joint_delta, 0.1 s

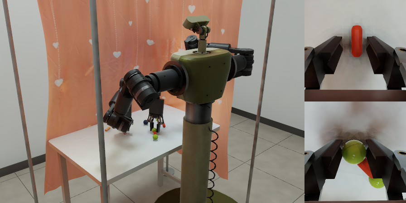R joints 0 112 -29 -61 -68 -58 -33, 354 -2 27, -9 15 -98, -94 -34 4, 33. L joints -122 -93 146 -92 -20 99 -24, 478 148 33, 20 -14 -97, -59 -81 -1, 36. Camera -988 1149 863, 72 -60 -34, -64 -77 0

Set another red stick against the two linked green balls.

R499497499489498510502492 L505498503517506483501500
